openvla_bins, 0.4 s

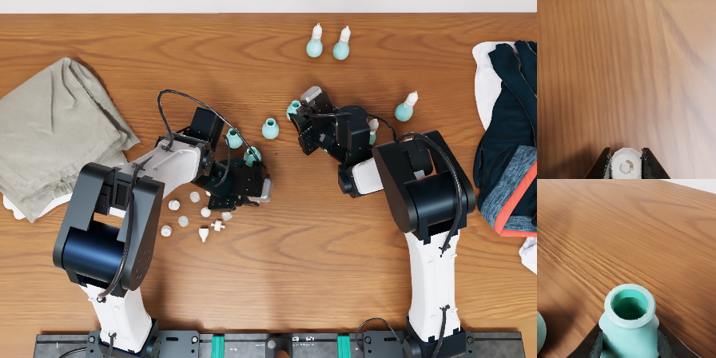R 61 -145 991, -60 -55 58, 77 -59 24, 26. L -29 41 917, 62 37 69, -18 92 -33, 19. Camera 908, 1 -33 -94

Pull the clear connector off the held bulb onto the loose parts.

128 128 128 129 128 128 157 128 128 128 128 128 128 103
